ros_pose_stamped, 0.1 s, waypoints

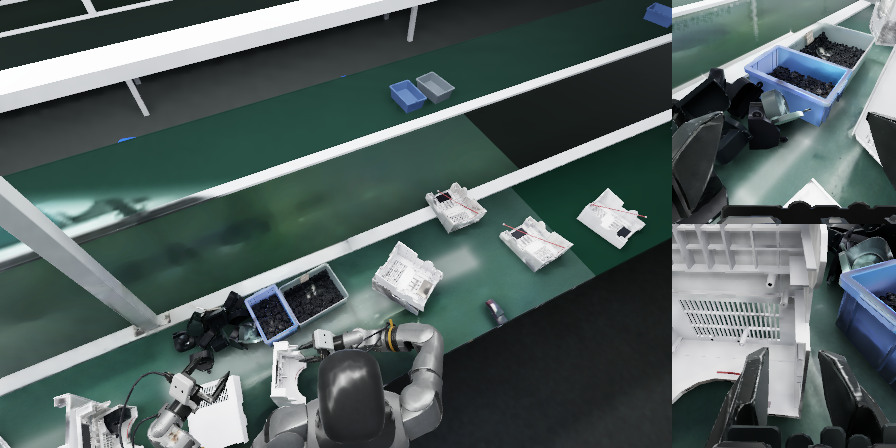R 205 120 69, -5 93 -36, 100 5 -3, 29. L 163 342 167, 84 -48 -25, -49 -87 2, 82. Camera -104 32 1154, 57 -3 -82, -8 -100 -2
right_pose: {position: {x: 0.2052, y: 0.1203, z: 0.0691}, orientation: {x: -0.576, y: -0.591, z: -0.381, w: 0.416}}
right_gripper: {position: 0.0291}
left_pose: {position: {x: 0.1629, y: 0.3418, z: 0.1667}, orientation: {x: 0.767, y: -0.195, z: 0.588, w: 0.166}}
left_gripper: {position: 0.0818}

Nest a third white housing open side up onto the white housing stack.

right_pose: {position: {x: 0.2094, y: 0.1481, z: 0.0551}, orientation: {x: -0.585, y: -0.588, z: -0.382, w: 0.407}}
right_gripper: {position: 0.0302}
left_pose: {position: {x: 0.1629, y: 0.3417, z: 0.1668}, orientation: {x: 0.767, y: -0.195, z: 0.588, w: 0.166}}
